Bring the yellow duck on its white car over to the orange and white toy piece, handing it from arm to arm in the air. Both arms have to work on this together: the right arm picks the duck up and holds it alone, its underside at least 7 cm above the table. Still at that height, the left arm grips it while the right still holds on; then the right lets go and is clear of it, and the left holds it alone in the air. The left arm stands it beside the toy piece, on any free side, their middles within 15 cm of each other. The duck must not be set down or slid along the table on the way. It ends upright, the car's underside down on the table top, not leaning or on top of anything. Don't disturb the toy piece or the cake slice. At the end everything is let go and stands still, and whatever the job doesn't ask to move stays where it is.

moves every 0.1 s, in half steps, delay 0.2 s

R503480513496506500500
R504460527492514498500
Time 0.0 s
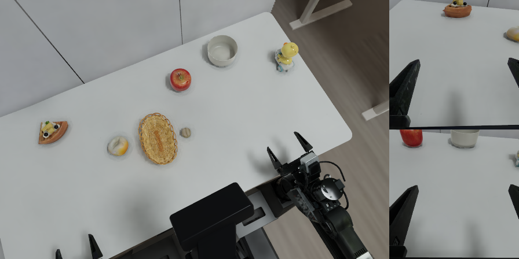C572 R564694303454505589588494546092 L414698231458511590590489543091

R506442555484522496500
R509440579476530495500
R505452601470528494500
R509464619469532495500
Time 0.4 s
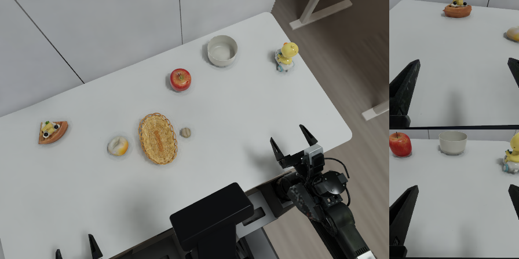C572 R566684309463508593593496537092 L414698231458511590590489543091

R513484630469530495500
R512496636469526495500
R523518640469528495500
R528530640472526497500
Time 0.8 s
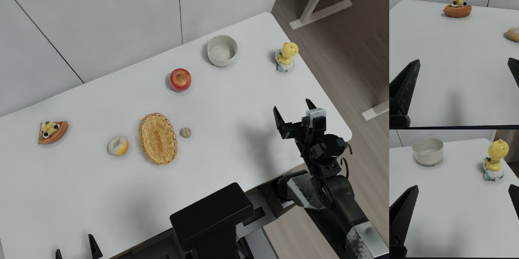C572 R567674328480520596598499520092 L414698231458511590590489543091

R534546632474526498500
R539554627474524498500
R539560609476520499500
R538560593480518499500
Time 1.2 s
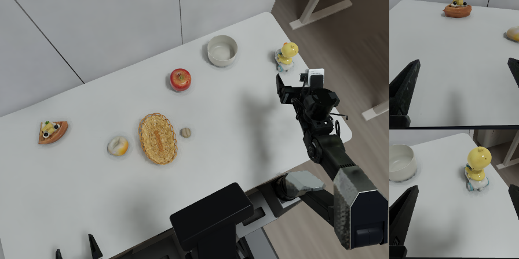C572 R572675349495530595600500505092 L414698231458511590590489543091

R531552567487512500500
R521540547490508502500
R512524524493506501500
R505508512
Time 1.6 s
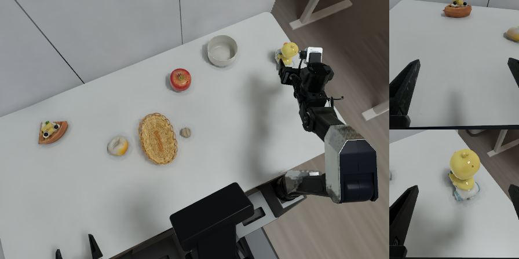C572 R579684367506541591600500493092 L414698231458511590590489543091

R502500505
hold
hold
hold
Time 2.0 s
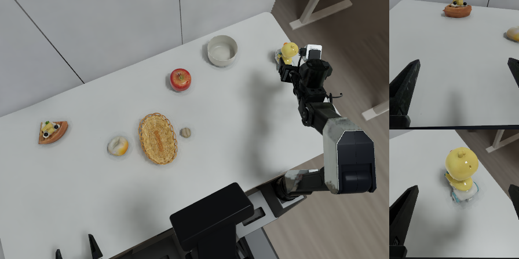C572 R580685369507543590600501492092 L414698231458511590590489543091

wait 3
R503512517
R504524536
R506546559
R506564572
R505572574494500499500
R506574568492500498500
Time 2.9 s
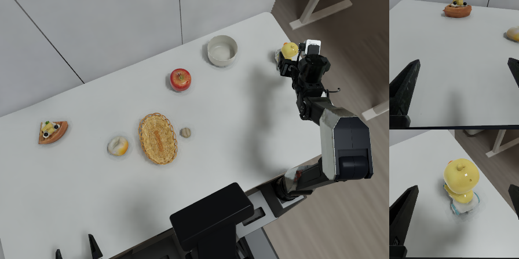C572 R580687375508540591600501491092 L414698231458511590590489543091

R503558551492498498500
R503544535494498499500
R503526517
R501512507
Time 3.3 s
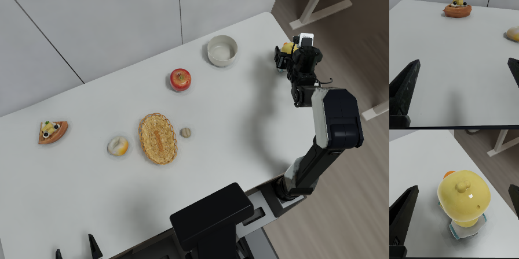C572 R581697388508542590600501491092 L414698231458511590590489543091

R499504502
hold
hold
R499500502501500498460
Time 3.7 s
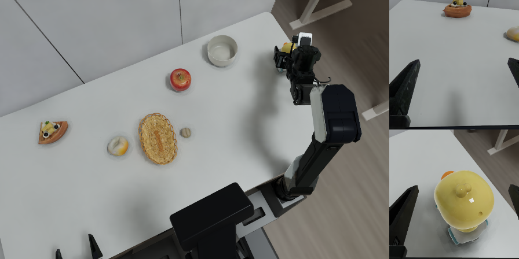C572 R582700389508543590600501491092 L414698231458511590590489543091

R497500501500500500460
R498500499500498500460
R498500499500500500460
R500500500500500500460
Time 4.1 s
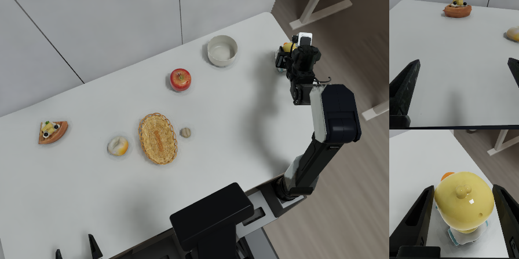C572 R582699390508543590600501491056 L414698231458511590590489543091

R500500500500500500460
R501500498500500500460
R498474499 L507488508497506501500
R500448500 L513474513495512502500
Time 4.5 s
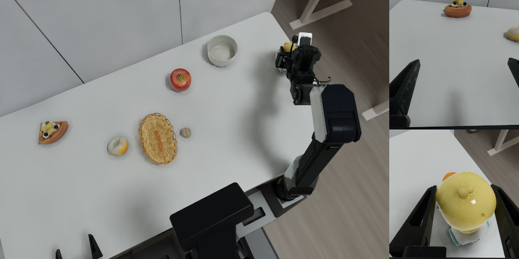C572 R581699390508543590600500491054 L414698231458511590590489543091

R500406500 L519456525492520503500
R499370502507500499490 L526446533491526504500
R483352494511492501490 L528442541489530504500
R466352483511484501490 L524442546489528504500
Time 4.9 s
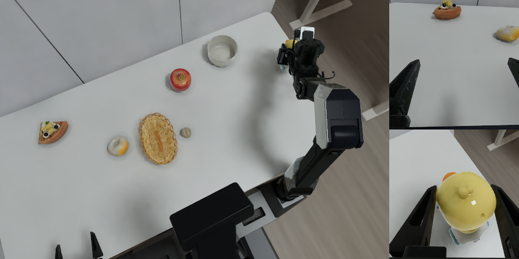C572 R581692389508547588600500491054 L418693234468514594594492533091

R430396458509470500490 L527444554491532504500
R397436441509456500490 L523446556491530504500
R381474429504450500490 L526452560491532504500
R381484426504450502490 L524454564491530504500
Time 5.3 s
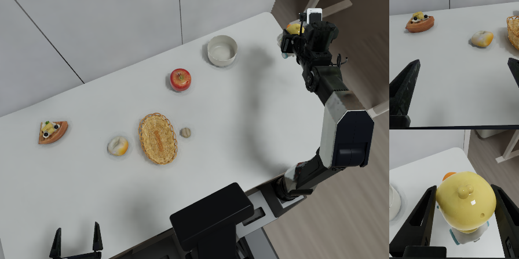C572 R572672385494544590600500506054 L423681243488520597599497513091

R379486425504448502490 L520460566492528503500
R381486426504448500490 L526464569494532504500
R381490426504450500490 L522472572495530502500
R380492428504448502490 L521474573495528502500
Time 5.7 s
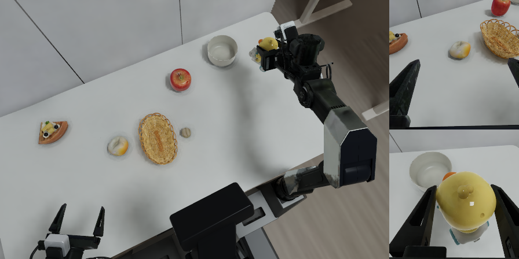C572 R549671372463545582591501540054 L429673256509525596600500490091

R378494427502446501490 L525482575495528502500
R380496428502448501490 L526484576495530502500
R378498427501448503490 L526494578496530500500
R377500429502448501490 L526498578497530501500
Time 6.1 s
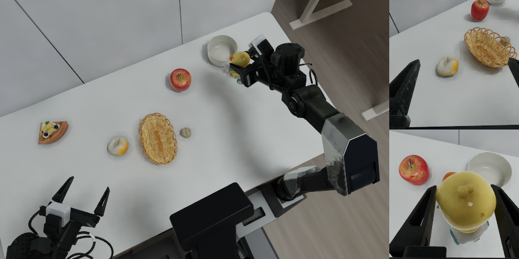C572 R529671360440544567575501566054 L433668268526528593596501473091

R378502431500448500490 L528506577497530501500
R377506429498448499490 L528508577498528499500
R377510429498448499490 L529516575498528499500
R377510429498446499490 L532522574498528499500
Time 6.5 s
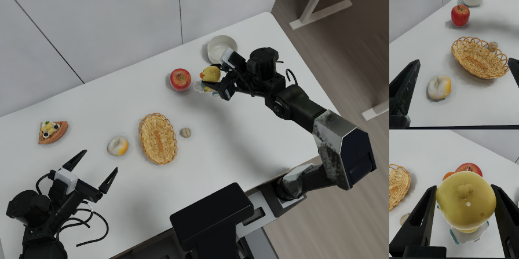C572 R504670344419542539544501590054 L439667285547530583587502450091

R376512431498448499490 L533528573499528497500
R375516432498448499490 L532532570499528497500
R389520437497454496490 L528536559499524497500
R401522448497460496490 L526532551499520497500
